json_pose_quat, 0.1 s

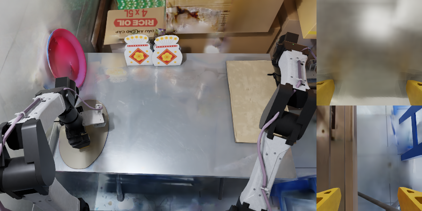R 477 -489 15, -2 -49 -87, -100 2 1, 61. L 298 281 18, -3 2 -100, -93 -36 2, 78. Camera -12 -27 825, 46 4 -89, 1 -100 -4
{"right": {"position": [0.477, -0.489, 0.015], "rotation": [0.185, 0.680, -0.688, 0.174], "gripper": 0.061}, "left": {"position": [0.298, 0.281, 0.018], "rotation": [0.001, 0.823, -0.568, -0.015], "gripper": 0.078}}

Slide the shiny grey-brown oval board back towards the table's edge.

{"right": {"rotation": [0.184, 0.680, -0.688, 0.175]}, "left": {"position": [0.298, 0.279, 0.016], "rotation": [0.008, 0.821, -0.571, -0.012], "gripper": 0.079}}
